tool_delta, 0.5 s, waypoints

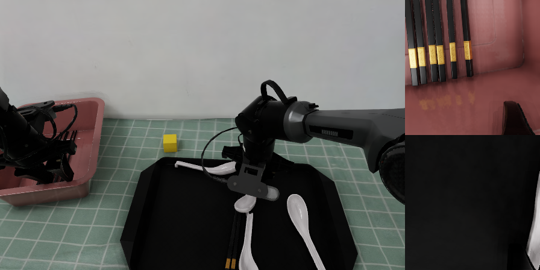R 116 506 441, 12 95 29, -94 1 34, 29. L -285 436 380, 19 97 15, 98 -20 6, 35. Camera 529, -1 66 75, 100 1 0

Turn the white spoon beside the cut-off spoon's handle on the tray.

R499498508501500502499 L451568461487505504501
